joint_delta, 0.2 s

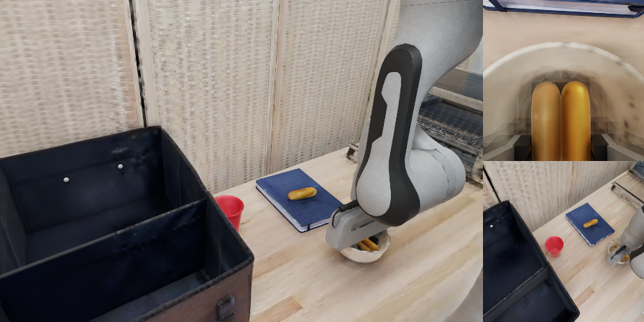R joints -3 18 0 -173 0 189 44, 263 -15 27, -3 0 -100, -4 -100 0, 42. Camera -78 520 556, 72 -48 -50, -55 -84 2

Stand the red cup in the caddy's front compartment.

R497302514513535203491497
